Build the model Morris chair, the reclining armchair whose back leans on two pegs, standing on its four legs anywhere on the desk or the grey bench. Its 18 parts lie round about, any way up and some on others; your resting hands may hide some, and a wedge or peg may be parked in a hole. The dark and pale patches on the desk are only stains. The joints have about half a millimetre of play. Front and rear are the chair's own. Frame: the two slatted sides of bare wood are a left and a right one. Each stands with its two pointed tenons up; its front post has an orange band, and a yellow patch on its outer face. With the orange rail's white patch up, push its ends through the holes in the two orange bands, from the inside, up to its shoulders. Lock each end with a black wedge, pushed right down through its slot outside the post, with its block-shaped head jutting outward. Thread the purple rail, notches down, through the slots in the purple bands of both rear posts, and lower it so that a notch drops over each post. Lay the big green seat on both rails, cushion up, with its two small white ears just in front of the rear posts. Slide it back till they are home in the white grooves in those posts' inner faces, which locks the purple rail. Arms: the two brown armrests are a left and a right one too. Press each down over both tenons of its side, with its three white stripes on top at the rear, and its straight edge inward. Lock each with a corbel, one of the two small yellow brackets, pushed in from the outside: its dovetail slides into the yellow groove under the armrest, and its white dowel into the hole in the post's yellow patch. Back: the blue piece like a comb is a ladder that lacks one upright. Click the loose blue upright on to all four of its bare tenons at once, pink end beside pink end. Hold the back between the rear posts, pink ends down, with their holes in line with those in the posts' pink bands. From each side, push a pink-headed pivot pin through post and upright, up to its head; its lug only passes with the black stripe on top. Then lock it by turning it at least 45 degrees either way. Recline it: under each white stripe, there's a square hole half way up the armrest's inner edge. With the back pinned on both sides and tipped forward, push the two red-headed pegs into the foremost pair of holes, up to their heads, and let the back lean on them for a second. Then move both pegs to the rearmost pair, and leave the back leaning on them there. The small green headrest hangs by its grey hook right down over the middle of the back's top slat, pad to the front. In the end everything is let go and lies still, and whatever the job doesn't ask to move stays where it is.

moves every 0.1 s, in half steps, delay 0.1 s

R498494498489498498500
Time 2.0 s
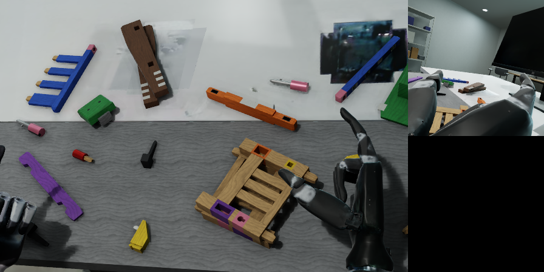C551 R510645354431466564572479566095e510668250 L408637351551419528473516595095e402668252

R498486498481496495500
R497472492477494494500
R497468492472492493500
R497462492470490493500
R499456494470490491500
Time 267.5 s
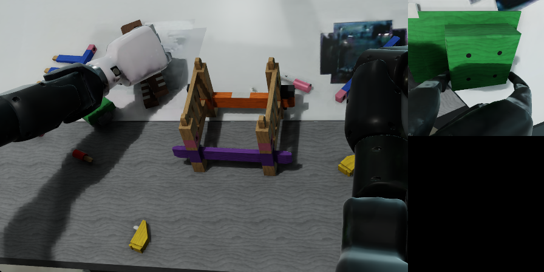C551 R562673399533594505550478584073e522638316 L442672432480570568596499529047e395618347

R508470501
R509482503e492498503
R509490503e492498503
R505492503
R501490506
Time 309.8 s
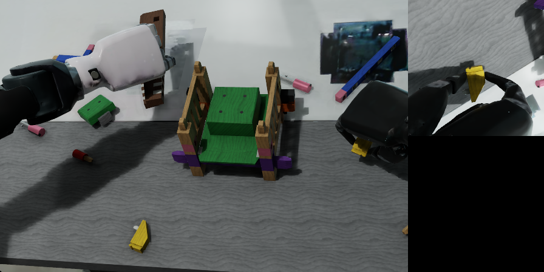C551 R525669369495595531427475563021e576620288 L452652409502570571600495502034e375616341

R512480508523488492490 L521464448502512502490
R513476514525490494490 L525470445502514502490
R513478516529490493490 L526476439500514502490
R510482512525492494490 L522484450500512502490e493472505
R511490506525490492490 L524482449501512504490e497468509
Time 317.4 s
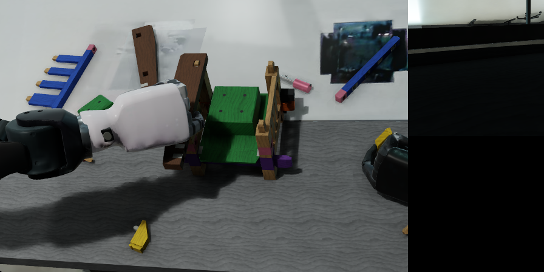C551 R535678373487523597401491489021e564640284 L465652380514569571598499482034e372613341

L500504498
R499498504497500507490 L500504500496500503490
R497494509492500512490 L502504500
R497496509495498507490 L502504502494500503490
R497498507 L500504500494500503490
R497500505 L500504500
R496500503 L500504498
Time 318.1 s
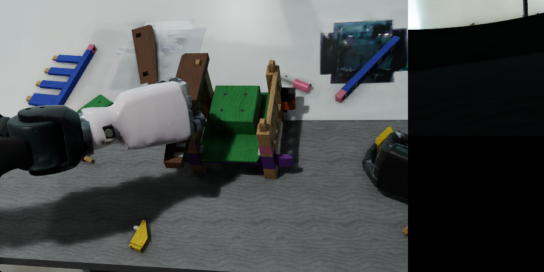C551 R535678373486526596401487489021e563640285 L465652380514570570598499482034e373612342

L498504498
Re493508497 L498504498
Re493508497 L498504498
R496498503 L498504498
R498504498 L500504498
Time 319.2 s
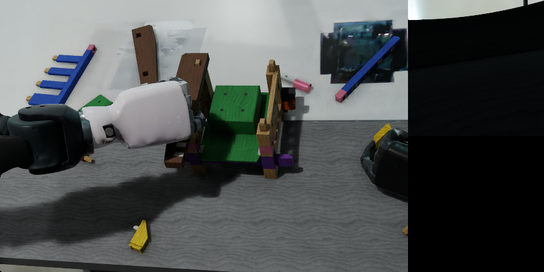C551 R535677374486524596402486489021e562641285 L465652380513571569598500481034e373612342

L500502500
R500502500 L500500500500500500490
R500504500 L500500500500500500523
R500500500 L500500500500500500523
R500500500 L500500500500500500514
L502494500502500498505
L502494500
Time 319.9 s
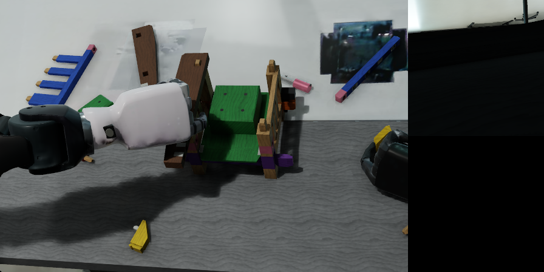C551 R535678374485525596402486489021e562641285 L465653380512571569598501482046e373612342

L502494500
L502496500
L500496502
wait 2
L497480492
R500500502 L493462483502498500500
R500502502 L492450489502496498500
L492444501
R500502502500500500522 L488438522502492500500
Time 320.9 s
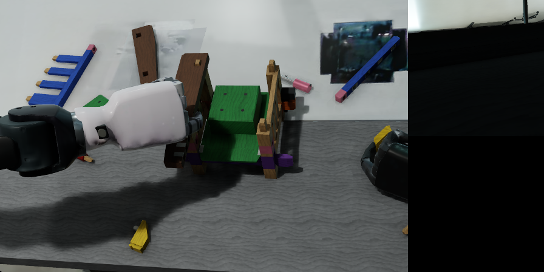C551 R535678374485525596402486489021e562641285 L464647377512571569599500483046e371610342

R500500502500500500522 L482432540502488500500
R504496489500502500512 L481438556504484499500
R506490475498502500505 L477450565504482499500
R509494470 L479466556502484502500
R515496471498504498500e515506457 L481494556502484500500
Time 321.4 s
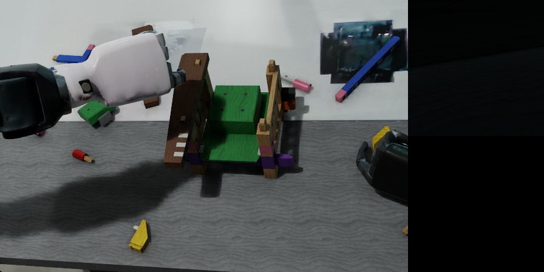C551 R534676372486524596402486489033e563641282 L459636388504571570600499495046e371602343

R510492476498508500500e513508455 L482520560502484500500
R506488479500508502500 L481530556500484500500
R506490485500508500500 L481536554498484500500
R507490491498510500500 L480536558500482500500
R503490493498510500500 L479534556500482500500
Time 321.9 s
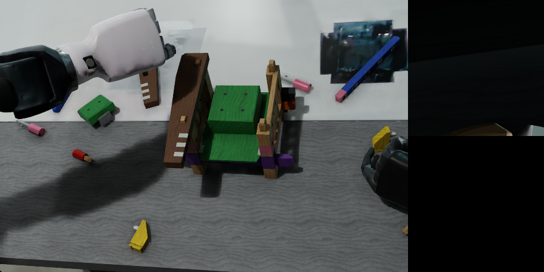C551 R535674369492525597401486495033e566642275 L454639403494570571600499510046e373604344

R501490496500510500493 L481534556498484500500
R502488498500512500493e493514473 L480536558500484500500
R500488498500512500500e491516473 L479534556500482500500
R498484498501518504500 L482548548500484500500
R491484495501518504500 L487556545500488500500
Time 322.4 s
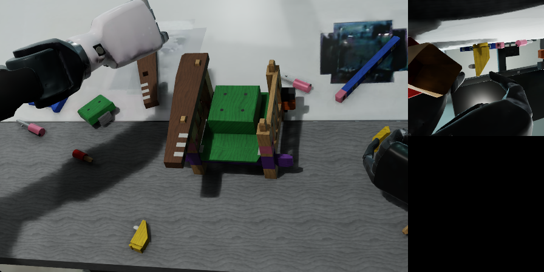C551 R536671369504524597401487507032e566644269 L448647417483570570597498525046e378609345

R491484495501516504500 L488560537498488500500
R491484497498518502500 L489566530498490500500
R489484498498520502500 L493570528498492500500
R486484498501516504500 L492568522498492500500
R487484498501522504500e475526484 L495566517498494500500
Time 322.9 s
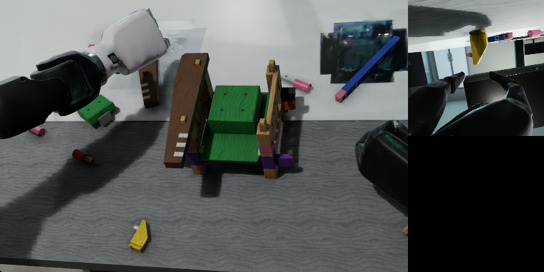C551 R535666370520524595404485524032e564646265 L444661427477570567594498534046e387616345

R490482502500530502500 L495568519500494500500
R484480501503532506500 L495564517500494502500
R482484501503532506500 L496556511498494502500
R482488503501532506500 L501532504
R481492505501532506500 L502512500
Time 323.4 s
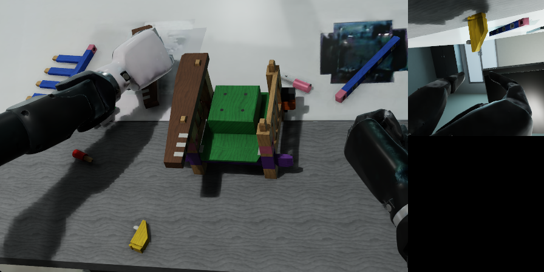C551 R534662371546523585415485550032e556653263 L442674431473570566592499539046e395624344

R481496505503532506500
R479500508503532506500
R479510508501532506500
R479516510501532506500
R482520511501534508500e448512539
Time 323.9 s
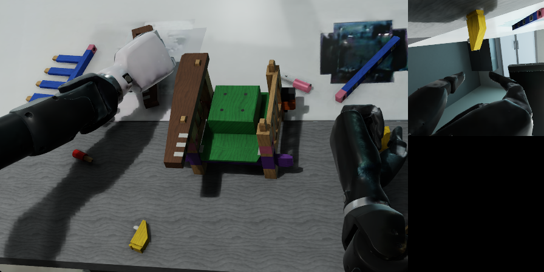C551 R534662372571523567435483574032e542660267 L443675431473570566592499539046e396624344

R482518511503534508500e455506546
R480516514505528503500
R480518514503528504500
R480524512501526504500e457498546
R480522512501522506500e474492547
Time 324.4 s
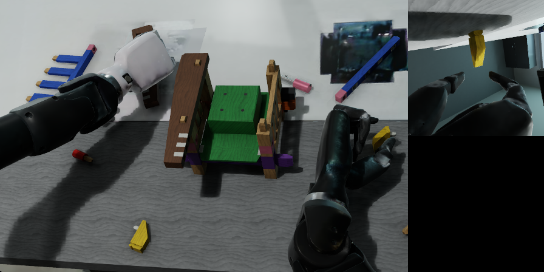C551 R532668374587524543461480590032e529663275 L443675431473570566592499539046e396624344

R484508513502512502500
R492506512502510502500
R493508507502512502500
R493510505500512502500e494488534
R489510508500510502500e498486535
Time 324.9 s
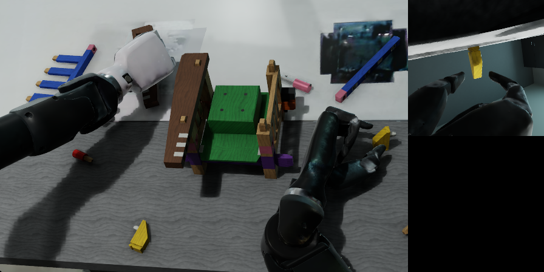C551 R531672374592525531474479594032e523662282 L443675431473570566592499539046e396624344

R488504514502508498500
R495502509502506500500
R493500505
R497496505
R499496504
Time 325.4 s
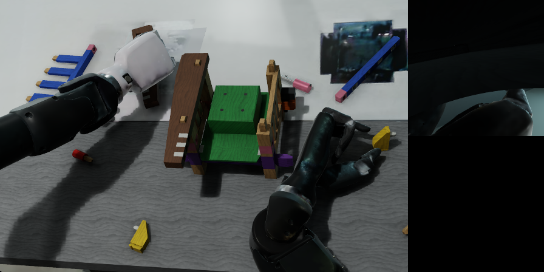C551 R530674375593525526479480596032e522660286 L443675431473570566592499539046e396624344

R498496502
hold
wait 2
R507502503500506500500 L499506508
R511504504500510500500 L498510513
R507502505500506500500 L498506511
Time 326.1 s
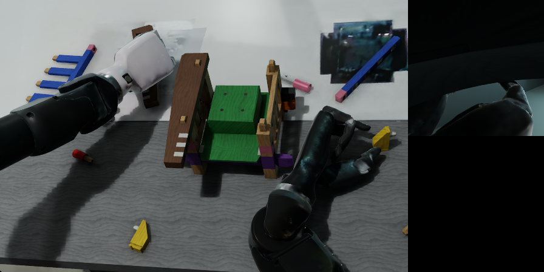C551 R530674376594525524481479596032e521660287 L442676432473570566592498539046e397625344

R509500505500504500500 L499506508
R513504504500506500500 L499508508
R513504502500506502500 L499506506
R511502502 L501504506
R513502504 L501502506
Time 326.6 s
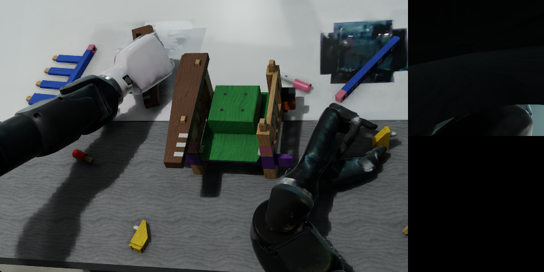C551 R532675377595525520485479597032e520659289 L441678434473570566592499539046e401626344

R517502503e515494507 L501502508
R513502502e515494506 L501498506
R511498502499500496470 L503496504498500498460
R506500499500500498470 L502494502498502498460
R504502499500502500492 L502494502500500498469
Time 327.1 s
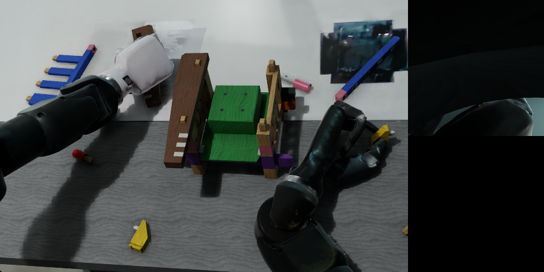C551 R534675378595525520485478597012e522659290 L441680434473570566592499539036e403626344

R506502499500502500492 L502496502500500498469
R504502499500500500492 L502496502500500500469
L500496502
L500496502
L500496502
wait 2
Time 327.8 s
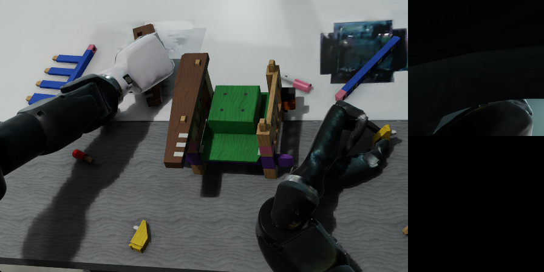C551 R535675378595525520486478596012e522659290 L441679434473570566592499539036e402625344

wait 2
R500482500499502506492 L502474498
R502466500500502514492 L501446494
R500470502503498518492 L508426488498504498490
R502486502503498518492 L512422486498504498490
R502496502501500516492 L514428485498504498490
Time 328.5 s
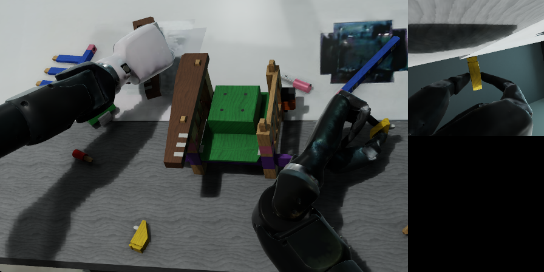C551 R534671378591535520488476596012e524658290 L444670432474572564593500538036e396621346

R500498502499498518492e490508490 L519432481498506498490
R498494502502496522492e487508486 L520430476498506498490
R498498500502498524492 L521432478498506498490
R494498501500498524492 L524434476498508498490
R496494503500496524492 L529438469498508498490
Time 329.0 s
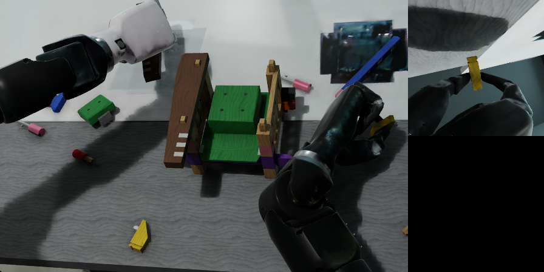C551 R535670379583551522491474596012e524659288 L449656425477575562594501533036e389612348

R499492504502496522492e486506492 L531440466498508498490
R499490506502496522492e485506493 L536448461498510500490e495462509
R496496503498496527492 L541456456498510500490e499464508
R493490505500494524492 L543460456498512500490
R497486507502496522492 L545464454498512500490
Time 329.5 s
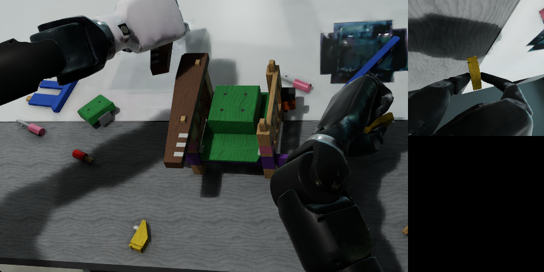C551 R534668380569568525493472596012e523660288 L458644415483578560597502526036e387604349

R499488506502496522492 L545466454500510500490
R501488508499494520492 L548470451500512500490
R505490505500496512492 L533478468500508498490
R505486505500498512492 L535476468502508498490
R499490506499494518492 L540474459502508500490
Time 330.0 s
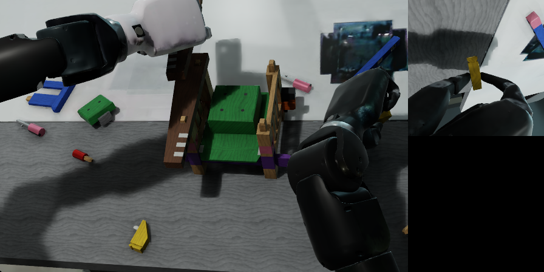C551 R532667381554580527494472596012e525659288 L467638405487578561598503517036e389601350

R501486508499494520492 L546468449502510500490
R505486507499496520492e502494510 L554466446504510497490
R506486509498494523492e502494512 L552466448506510497490
R501488508498494523492 L550468449506510499490
R503488508497496521492 L550484447508510499490
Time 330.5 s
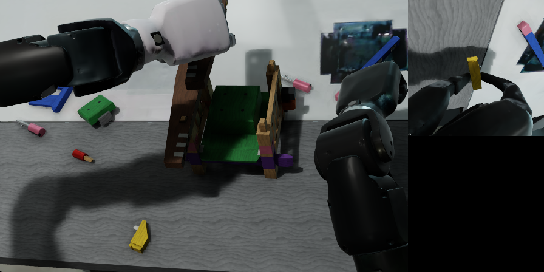C551 R532666382535590527495473596012e526658290 L478632393491577563599503511036e394599352

R505490507496496523492 L553498444510510496490
R505492507495496521492 L549510443508510499490
R507490507495498521492 L546530448506508499490
R503490508496496525492e529482515 L543546452506506497490
R506488509497496521492e533484513 L533550458
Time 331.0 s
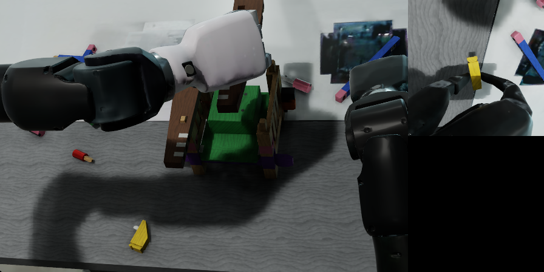C551 R531665383512596525496476597012e529655293 L489631381497572570600500504036e403602352

R514488508495498521492 L526554465502502500490
R506490509493498530492 L522554474506502497490
R506488511494500534492 L516556477e513566480
R504486511496500533492e527480516 L511556484e506566479
R504488511496500533492e531480513 L507536491
